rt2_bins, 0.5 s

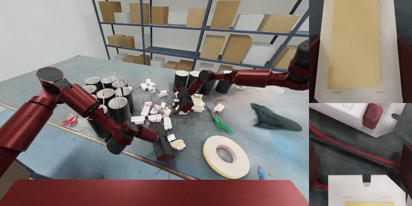R 602 -146 26, 0 41 -91, 100 -2 0, 56. L 348 -97 25, 16 -62 -77, -97 -25 0, 42. Base. Head 0 42. Camera 92 1 548, 74 0 -67, 0 -100 1

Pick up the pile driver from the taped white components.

0 119 122 126 125 126 167 101 134 158 183 146 132 119 255 128 128 128 128 128
